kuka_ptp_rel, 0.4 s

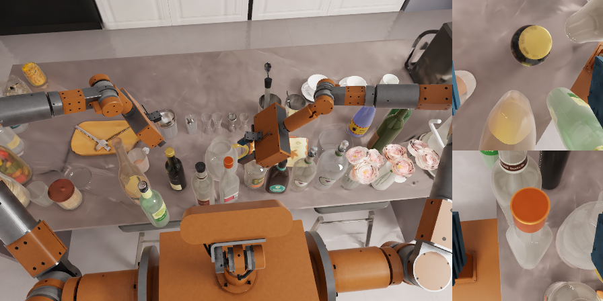R joints 22 63 -21 -104 120 38 -20, 381 -68 363, 6 63 -77, 100 -9 0, 56. L joints -44 63 31 -110 -124 56 -6, 459 192 372, 13 -25 -96, -87 -50 2, 57. Camera -100 28 1202, 50 -5 -86, -9 -100 0

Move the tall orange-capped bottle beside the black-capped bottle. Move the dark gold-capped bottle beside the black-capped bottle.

R: PTP_REL {A1 0.19, A2 -0.23, A3 -0.01, A4 -0.38, A5 -0.11, A6 -0.09, A7 0.03}
R: GRIP(55.7)
L: PTP_REL {A1 3.18, A2 6.11, A3 -0.38, A4 2.80, A5 -0.43, A6 2.85, A7 3.51}
L: GRIP(56.0)
